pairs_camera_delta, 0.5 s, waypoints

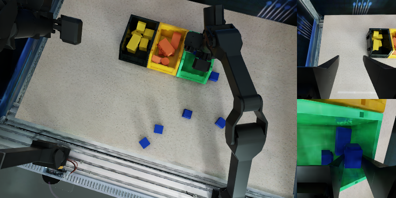R 221 -207 744, 11 -21 97, 27 -93 -23, 28. L -250 -215 542, 15 -37 92, 96 27 -5, 49. Camera 750, 0 -20 -98

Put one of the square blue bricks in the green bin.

R: position x=-3 y=+6 z=-19 rotation rx=+0.0 ry=+0.0 rz=+0.1 grip=+12 | L: position x=+0 y=+0 z=+0 rotation rx=+0.1 ry=+0.0 rz=+0.1 grip=+1
